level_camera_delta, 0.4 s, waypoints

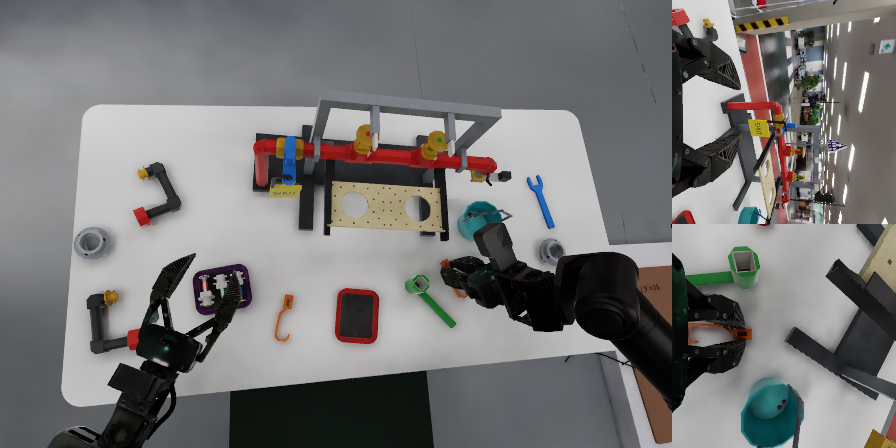R 385 835 136, -18 92 35, 85 -4 52, 16. L -86 670 107, 36 10 93, 93 1 -37, 65. Camera 850, 16 95 25, 99 -16 0

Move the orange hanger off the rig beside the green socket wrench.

R499501500499499500513 L500500500500500500501
